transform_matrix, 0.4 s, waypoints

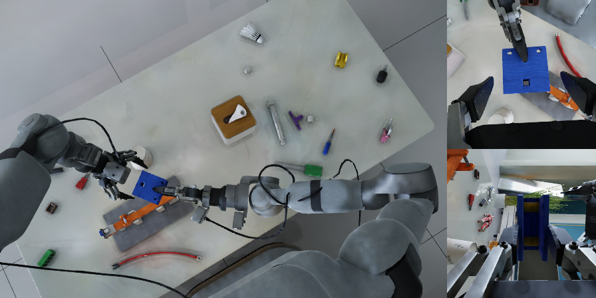R 378 75 227, 58 81 -4, 1 4 100, 33. L 409 105 274, -38 -36 -85, -65 76 -3, 80. Camera 143 0 1365, 21 -12 -97, -48 -88 0
right matrix: -0.815 0.007 0.579 0.378 0.579 0.040 0.814 0.075 -0.018 0.999 -0.037 0.227; gripper: 0.033
left matrix: -0.658 -0.648 -0.384 0.409 -0.538 0.761 -0.363 0.105 0.527 -0.032 -0.849 0.274; gripper: 0.080

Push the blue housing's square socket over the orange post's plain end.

right matrix: -0.820 0.003 0.573 0.377 0.572 0.046 0.819 0.076 -0.024 0.999 -0.040 0.226; gripper: 0.000
left matrix: -0.658 -0.648 -0.384 0.409 -0.538 0.761 -0.362 0.105 0.527 -0.031 -0.849 0.274; gripper: 0.081
